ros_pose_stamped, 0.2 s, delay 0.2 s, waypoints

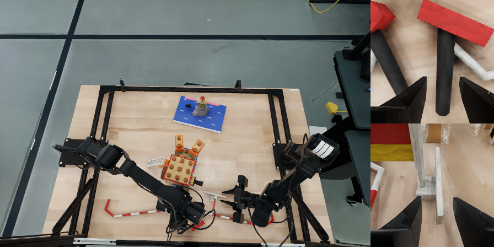R -185 -148 32, 18 84 -50, 98 -20 1, 28. L -239 31 28, -6 -10 -99, 18 98 -11, 32. Camera -307 13 1034, 42 1 -91, 2 -100 0
right_pose: {position: {x: -0.1846, y: -0.1484, z: 0.0323}, orientation: {x: -0.670, y: -0.551, z: -0.389, w: 0.310}}
right_gripper: {position: 0.0280}
left_pose: {position: {x: -0.2385, y: 0.0306, z: 0.0276}, orientation: {x: -0.092, y: -0.994, z: 0.051, w: 0.027}}
left_gripper: {position: 0.0319}

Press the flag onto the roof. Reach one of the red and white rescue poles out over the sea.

right_pose: {position: {x: -0.1826, y: -0.1417, z: 0.0281}, orientation: {x: -0.671, y: -0.554, z: -0.386, w: 0.306}}
right_gripper: {position: 0.0272}
left_pose: {position: {x: -0.2385, y: 0.0307, z: 0.0206}, orientation: {x: -0.088, y: -0.994, z: 0.055, w: 0.028}}
left_gripper: {position: 0.0323}
